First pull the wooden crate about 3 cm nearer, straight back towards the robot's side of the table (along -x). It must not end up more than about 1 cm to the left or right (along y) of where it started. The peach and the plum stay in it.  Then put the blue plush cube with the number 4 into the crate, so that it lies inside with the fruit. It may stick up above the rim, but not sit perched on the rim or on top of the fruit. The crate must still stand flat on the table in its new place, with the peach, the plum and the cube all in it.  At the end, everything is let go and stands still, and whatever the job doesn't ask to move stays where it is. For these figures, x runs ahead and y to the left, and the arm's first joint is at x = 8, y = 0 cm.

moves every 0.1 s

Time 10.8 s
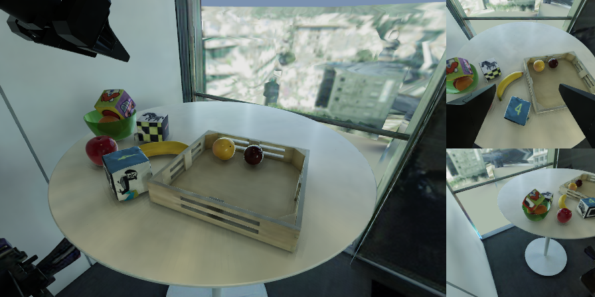C530 R454510343543563565583502444087

R506505498498499501500
R511509496496499502500
R523519493491498505500
R532526490487497507500
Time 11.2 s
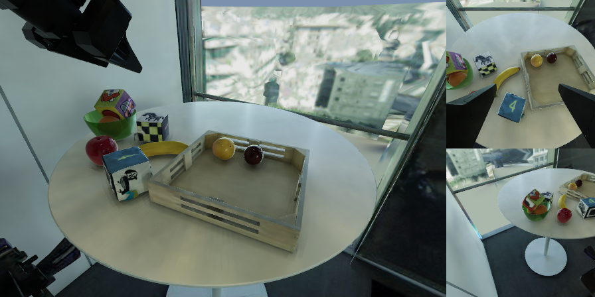C530 R461515341538571560583502445086

R541535486483495509500
R545539485482494510500
R546543484480494511500
R543545485478494511500
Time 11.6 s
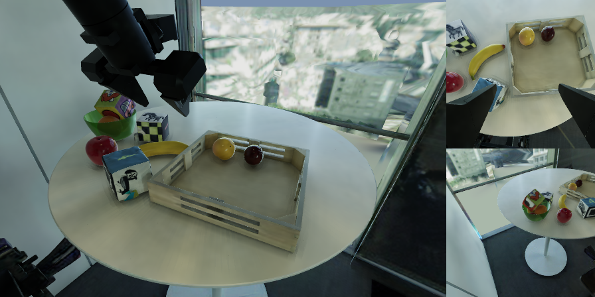C530 R477529335524586545587502450086

R539546488482495509500
R537548488487496507500
R532545490491497505500
R526542492491497504500
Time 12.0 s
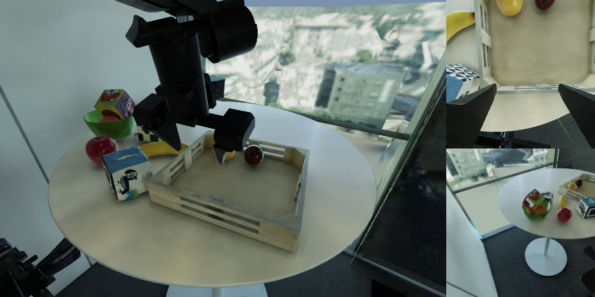C530 R491549330510596527589503455086

R518530495493498503500
R512520496495499502500
R506508498
R502501500
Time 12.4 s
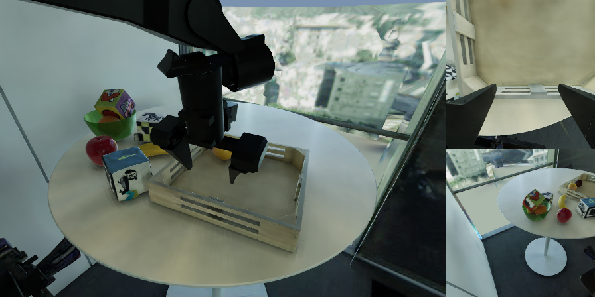C530 R496559328506598520590504457086

hold
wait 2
R501507501499499500500
R502515501497499501500
R502528500494499502500
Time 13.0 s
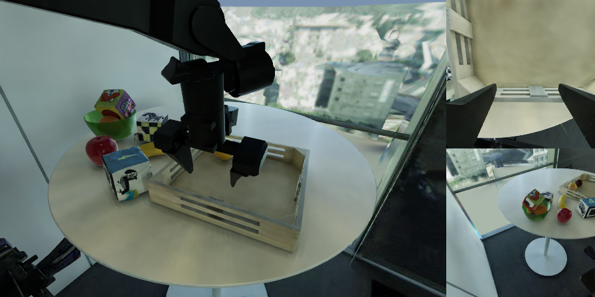C530 R496562328505598518591503458086

R503537500492499503500
R499532496494499503500
R495522491496499502500
R493510489
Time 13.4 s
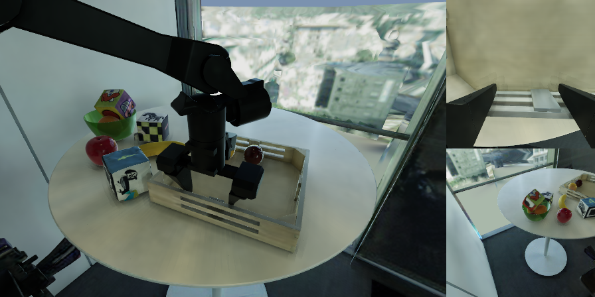C530 R495573327501599511591503459086

R493502489
R492501488
R491501488
R491502488
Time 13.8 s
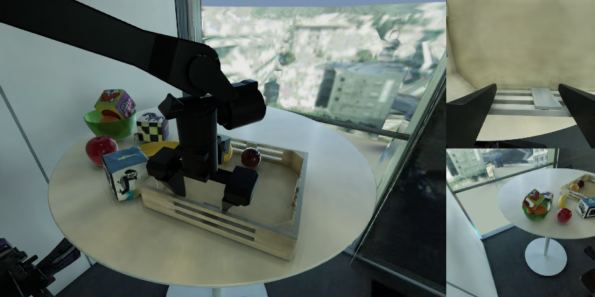C530 R492572322502599511591503459086

R492502490
R495502493
R498502496
R499502499
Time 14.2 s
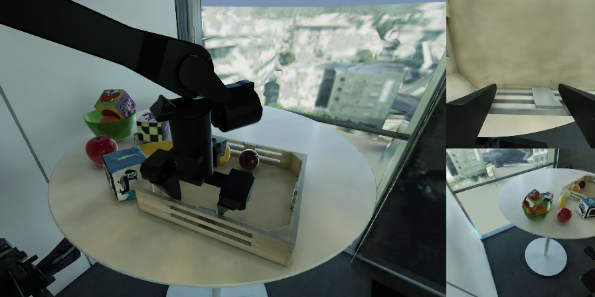C530 R491572321502599511591503459086

R499502499
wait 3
R501494503
R502488506
R502469506503500499500
R502452504507501497500
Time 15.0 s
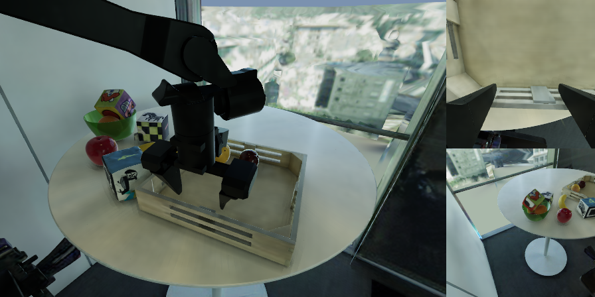C530 R491565322502599512591503459086

R489447508508506496500
R476449515507509496500
R456470526504517498500
R443488531501523500500
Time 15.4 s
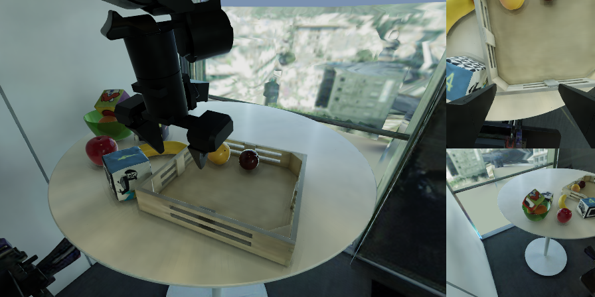C530 R480550329509598517583502445086

R435498534500526500500
R436499534500526500500
R445501530500520500500
R453504525500513500500
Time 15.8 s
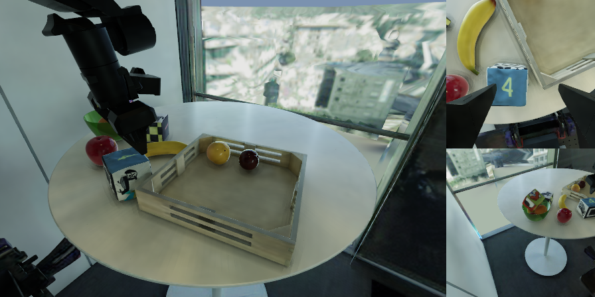C530 R456550342514598510562499421086

R468506517500506499500
R479506511
R491502506
R497499502
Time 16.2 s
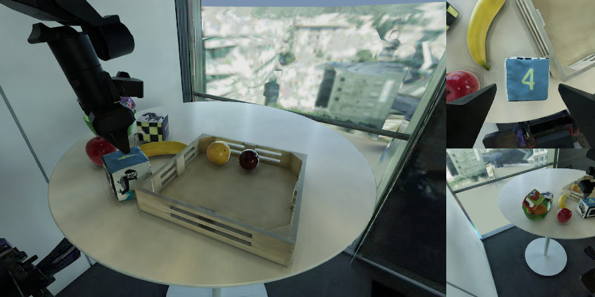C530 R448552346516598509560498420086

hold
R501498501
R500498501
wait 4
R502507502501499501500
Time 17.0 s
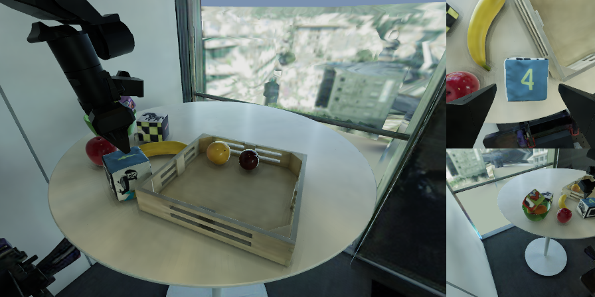C530 R449552346516598509559498419086

R505514503
R504520501
R502523500
R500522501
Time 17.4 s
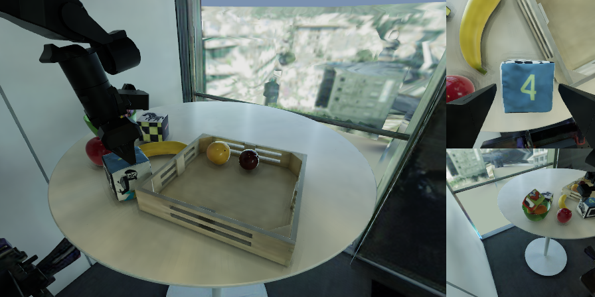C530 R450560346515598511559499420086

R500521500
R500519500
R500517500
R500509500
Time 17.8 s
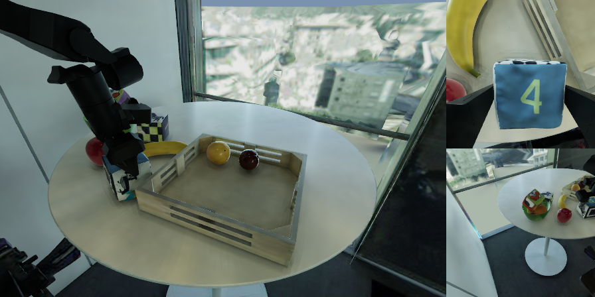C530 R450566346515598511559499420086

R500504499
R500502499
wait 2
R500500500500500500495
R500500500500500500495
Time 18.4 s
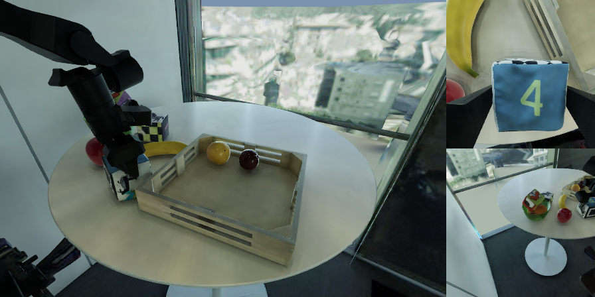C530 R450567346515598510559499420085

R500500500500500500491
R500500500500500500491
R499491500500500500491
R498482500500500500491
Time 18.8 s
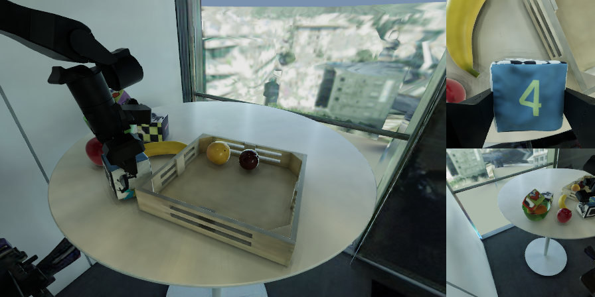C530 R449565346515598510560499420069

R497465502500500499495
R497453502501501499491
R498459502501501499495
R498471500500501500495
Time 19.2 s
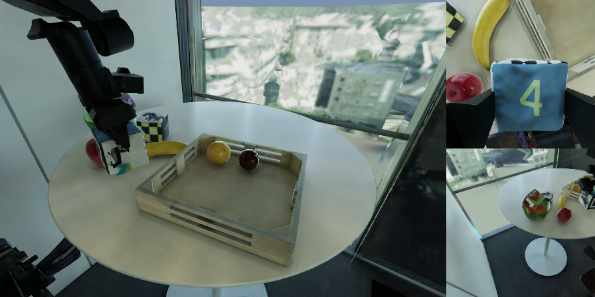C530 R449550347516598511559499420067

R498487500500500500495
R500496500500500500506
hold
hold
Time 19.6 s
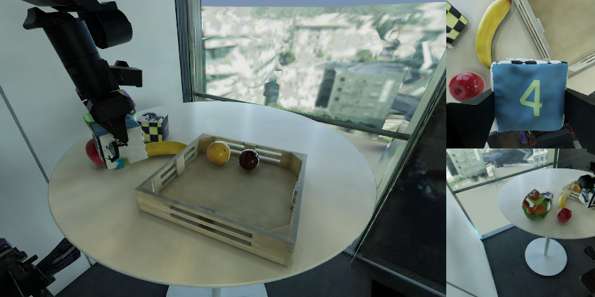C530 R448547347516598511559499420067

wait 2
R507500499500498500500
R516500497500497500500
R533499494499493500500
R546499492500490500500
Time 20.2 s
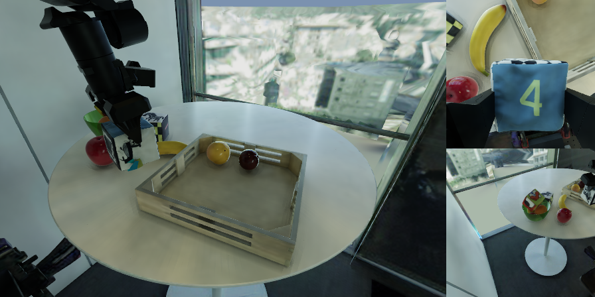C530 R458547346515598511564499423067

R559499489500487500500
R565499488500486500500
R566500487500485500500
R565502487500484500500
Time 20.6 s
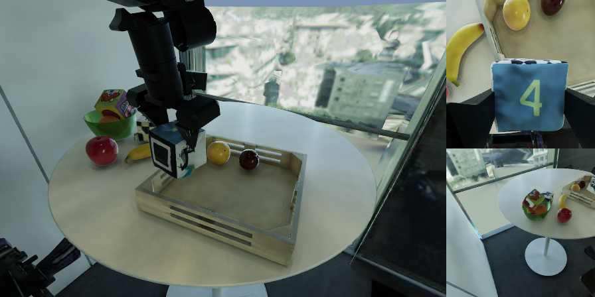C530 R484548340511598515578501437067

R545519492500489500500
R524536496500495500500
R507539500
R503533500
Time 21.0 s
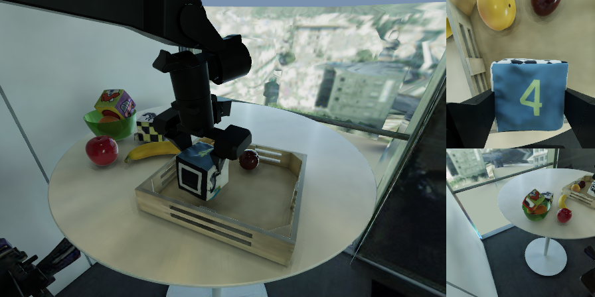C530 R492561338509598516582502443067

R501521500
R500515500
R500506500
hold
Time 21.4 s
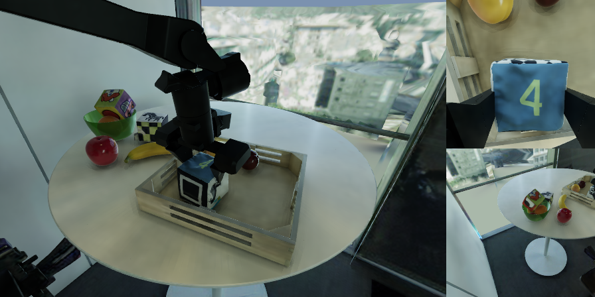C530 R492566338509598516582502443067

hold
hold
R500500500500500500519
R499499501500500500519
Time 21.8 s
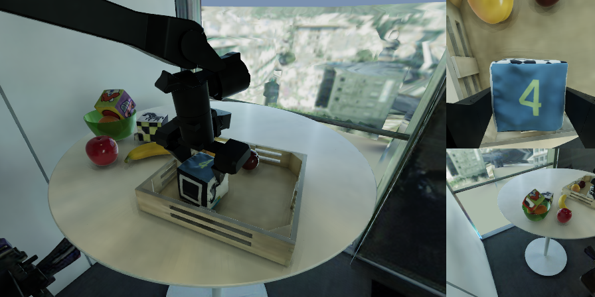C530 R492566338509598516582502443082

R500499500500500500511
hold
R500493500
R500487500
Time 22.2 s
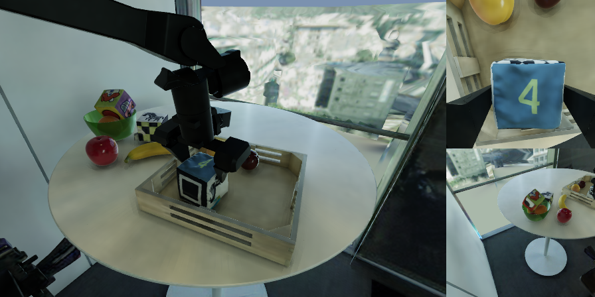C530 R492564338509598516582502443086

R500473500502500499500
R500462500503500499500
R494456495505500497500
R488455490507500495500
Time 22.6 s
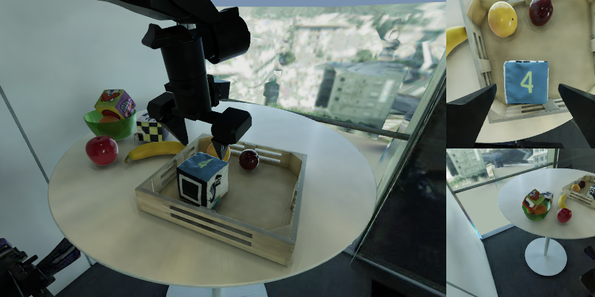C530 R491549337512597522582502443086

R480465482510500494500
R474472477512500493500
R478482481509500494500
R485488488506500496500
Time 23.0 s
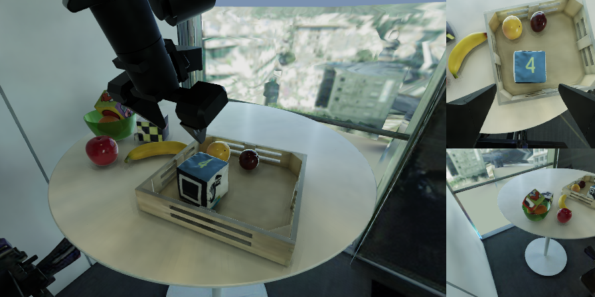C530 R483538330521592534582503443086

R494496495
R498499498
hold
hold
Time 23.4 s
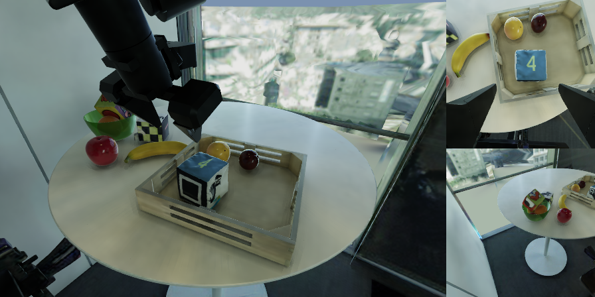C530 R482537329522591536582503443086

hold
hold
hold
hold
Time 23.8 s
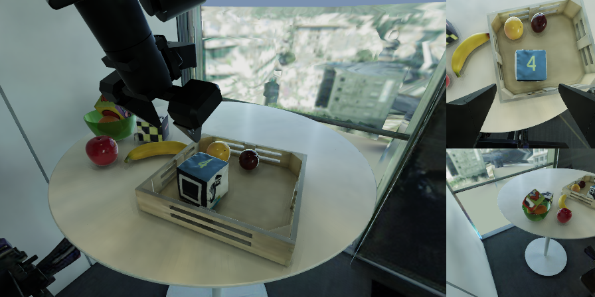C530 R482537329521591536582503443086

hold
hold
hold
hold
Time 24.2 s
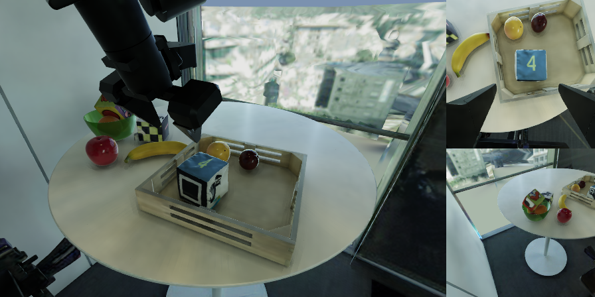C530 R482537329521591536582503443086

hold
hold
hold
